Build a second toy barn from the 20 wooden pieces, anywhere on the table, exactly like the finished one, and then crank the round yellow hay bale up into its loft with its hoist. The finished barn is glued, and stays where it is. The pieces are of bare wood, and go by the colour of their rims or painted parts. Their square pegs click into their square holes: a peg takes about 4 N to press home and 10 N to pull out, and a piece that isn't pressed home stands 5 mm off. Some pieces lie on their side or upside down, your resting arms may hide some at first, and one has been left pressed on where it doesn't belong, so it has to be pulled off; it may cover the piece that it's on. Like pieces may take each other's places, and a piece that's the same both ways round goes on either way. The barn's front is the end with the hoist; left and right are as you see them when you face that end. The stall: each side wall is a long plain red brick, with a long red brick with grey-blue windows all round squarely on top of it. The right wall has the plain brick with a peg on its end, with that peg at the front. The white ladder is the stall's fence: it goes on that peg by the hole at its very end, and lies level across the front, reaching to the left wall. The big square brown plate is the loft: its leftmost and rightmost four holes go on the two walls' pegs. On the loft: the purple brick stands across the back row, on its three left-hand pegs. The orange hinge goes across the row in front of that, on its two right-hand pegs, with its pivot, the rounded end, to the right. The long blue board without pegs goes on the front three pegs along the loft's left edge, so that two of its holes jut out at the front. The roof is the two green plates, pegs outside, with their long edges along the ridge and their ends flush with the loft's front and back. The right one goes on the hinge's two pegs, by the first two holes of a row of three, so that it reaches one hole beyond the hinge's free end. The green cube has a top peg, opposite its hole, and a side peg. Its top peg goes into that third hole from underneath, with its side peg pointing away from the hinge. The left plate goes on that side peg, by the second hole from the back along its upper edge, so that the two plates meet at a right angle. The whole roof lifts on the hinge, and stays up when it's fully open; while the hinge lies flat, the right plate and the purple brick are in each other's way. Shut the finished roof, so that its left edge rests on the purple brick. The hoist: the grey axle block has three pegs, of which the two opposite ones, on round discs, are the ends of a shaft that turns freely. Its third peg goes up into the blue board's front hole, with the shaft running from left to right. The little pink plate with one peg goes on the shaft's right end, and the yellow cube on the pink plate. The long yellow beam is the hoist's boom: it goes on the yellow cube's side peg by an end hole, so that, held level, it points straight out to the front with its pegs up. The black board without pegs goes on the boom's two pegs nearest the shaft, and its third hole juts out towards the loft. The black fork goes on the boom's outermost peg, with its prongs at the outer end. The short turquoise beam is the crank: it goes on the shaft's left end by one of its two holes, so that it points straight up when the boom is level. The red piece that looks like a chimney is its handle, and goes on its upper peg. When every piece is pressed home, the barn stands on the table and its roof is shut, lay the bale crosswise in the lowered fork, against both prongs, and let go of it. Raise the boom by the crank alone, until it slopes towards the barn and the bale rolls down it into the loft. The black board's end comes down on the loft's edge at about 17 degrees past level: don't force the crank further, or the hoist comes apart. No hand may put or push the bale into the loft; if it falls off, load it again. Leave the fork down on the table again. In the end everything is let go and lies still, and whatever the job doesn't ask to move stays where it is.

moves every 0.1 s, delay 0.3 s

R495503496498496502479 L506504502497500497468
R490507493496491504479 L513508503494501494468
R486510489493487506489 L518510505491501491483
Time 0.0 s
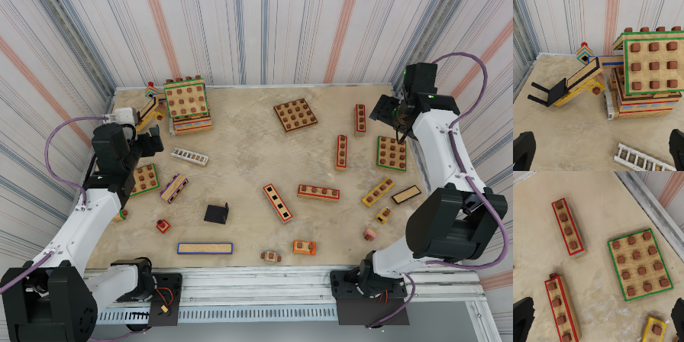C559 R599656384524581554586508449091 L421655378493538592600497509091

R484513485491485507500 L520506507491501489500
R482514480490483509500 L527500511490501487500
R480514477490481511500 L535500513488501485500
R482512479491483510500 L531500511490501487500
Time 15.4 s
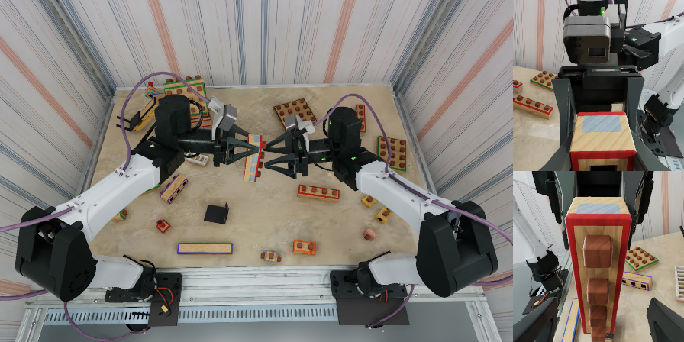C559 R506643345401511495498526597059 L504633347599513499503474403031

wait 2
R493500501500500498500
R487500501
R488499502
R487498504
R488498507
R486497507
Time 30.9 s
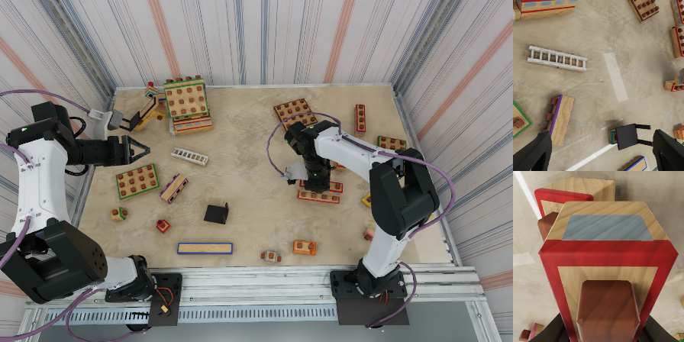C559 R551695350527596498517497599031 L428651356558567545581448473069

R502502499
R502501499
R502501499
R501502499
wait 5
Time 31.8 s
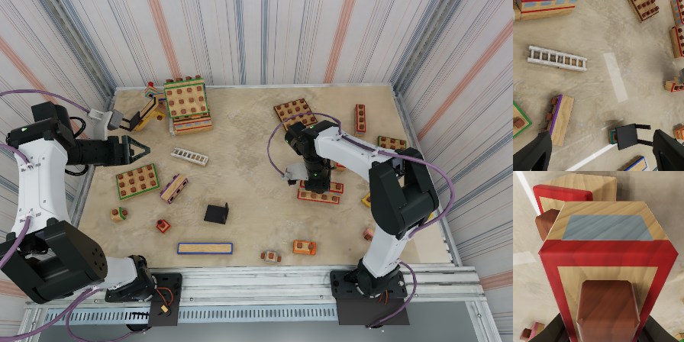C559 R551695349528596497517498599031 L428651356558567545581448473069

hold
R501499500
R502500499
hold
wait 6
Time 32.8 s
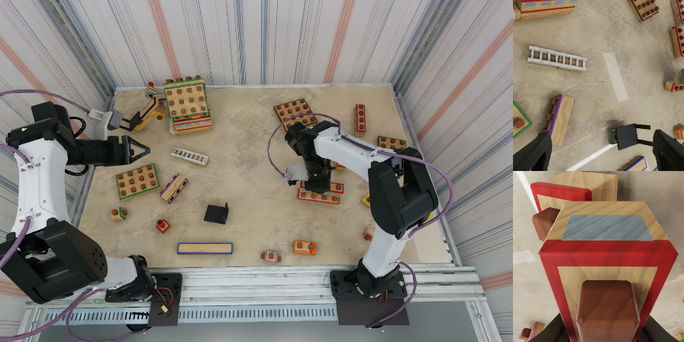C559 R551695349528596497517498599031 L428651356558567545581448473069

hold
R501500499500499501490
hold
hold
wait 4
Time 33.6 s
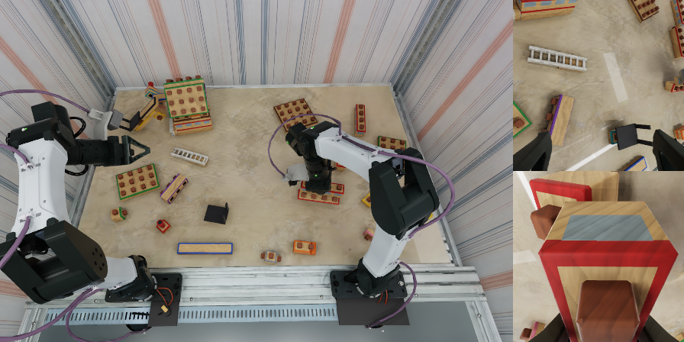C559 R552695349528596497517498599031 L428651356558567545581448473069

R500500499
hold
hold
hold
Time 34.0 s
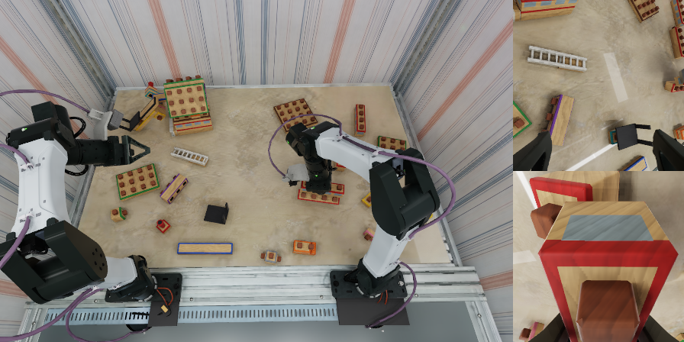C559 R552695349528596498516498599031 L428651356558567545581448473069

hold
R499500499
R499501498
R499501498
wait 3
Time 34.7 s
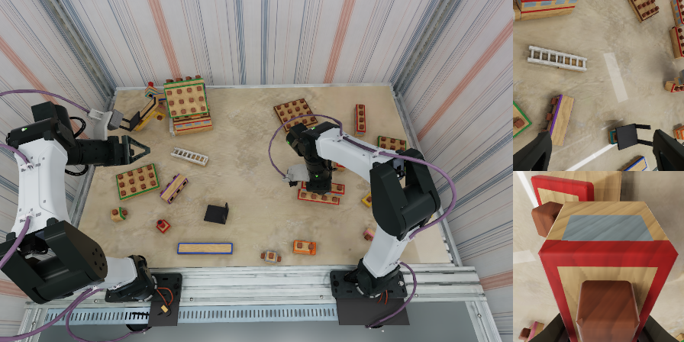C559 R552695349528596498516498599031 L428651356558567545581448473069

R500502499
R500503499
R500503499
R500502499
R500502499
R500502499
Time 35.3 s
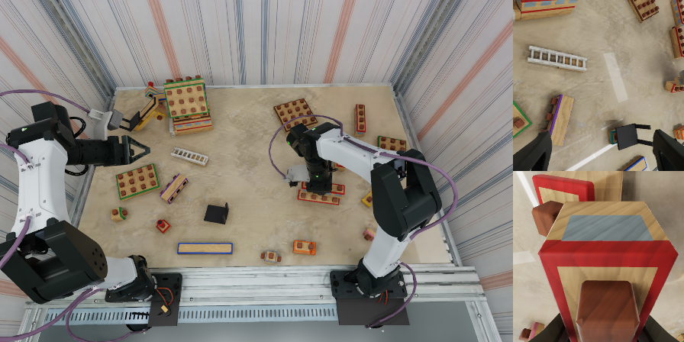C559 R552695348527596498516498599031 L428651356558567545581448473069

R500502499
R500502499
R500502499
R500502499
R501502499
R501501499499500499490
R501501499
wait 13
R501497499499501498490
R500494499
R499494499
R500494500
R499495502501501500490
R499496503
R498496503
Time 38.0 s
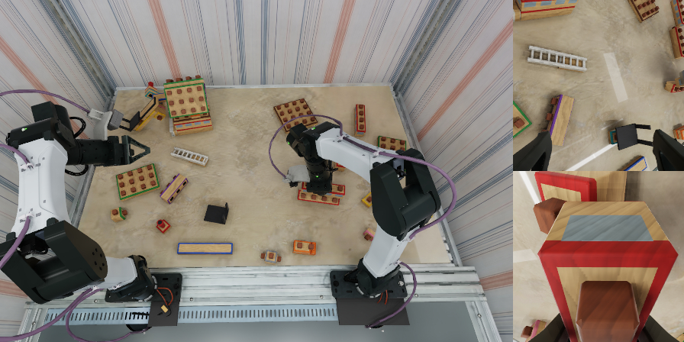C559 R552695348528596496516499599031 L428651356558567545581448473069

R498496503
R498496503
R498496503
R498496504
R498497505
R497497506503500501490
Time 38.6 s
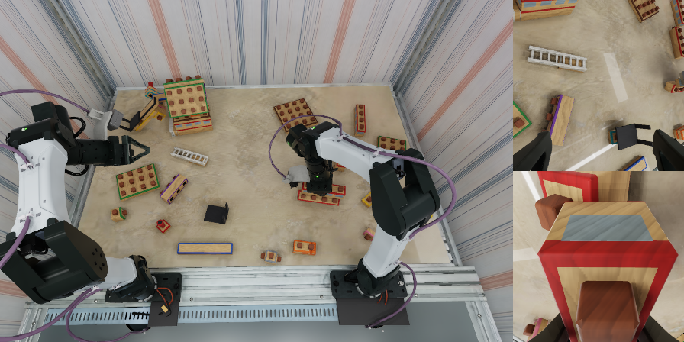C559 R553695347529596495516500599031 L428651356558567545581448473069

R497497506503500501490
R497498506503500501490
R497499504
R498500503
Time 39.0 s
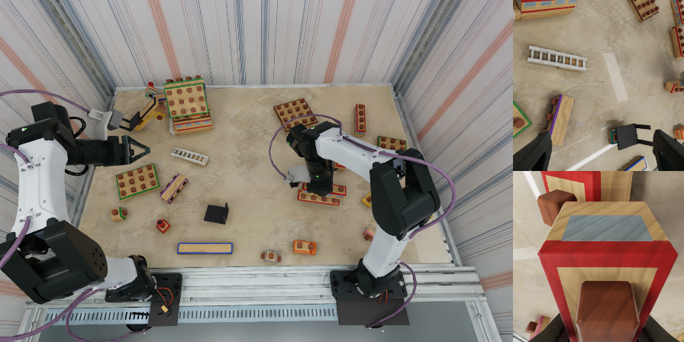C559 R553694347529596495517500599031 L428651356558567545581448473069

R498500503
R498500503
R498500503
R498500503
R498500503
R498500503
R498500502
R499500502
hold
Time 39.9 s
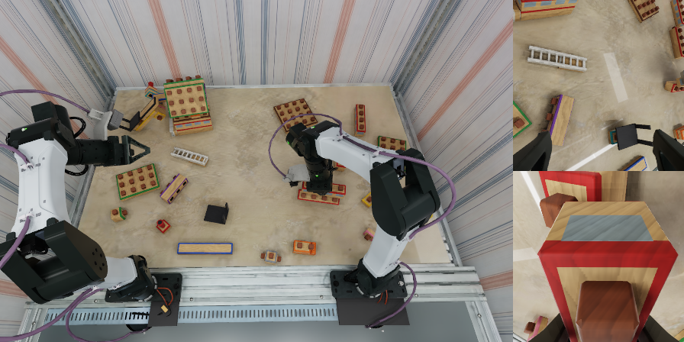C559 R552694348529596496517499599031 L428651356558567545581448473069

hold
hold
hold
R504497505
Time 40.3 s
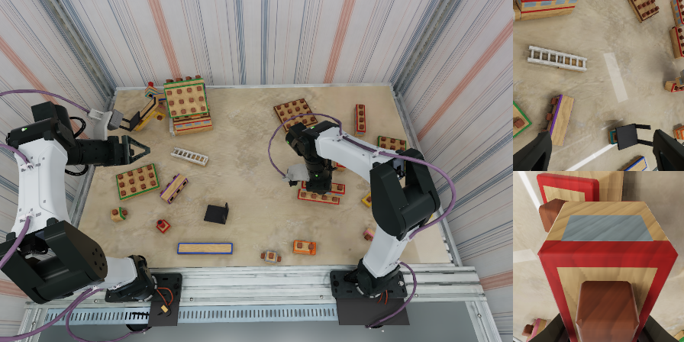C559 R552694348529596497517498599031 L428651356558567545581448473069

R508495511499499500490
R507495511
R508497512
R508502508496498498490
R508503507496498498490
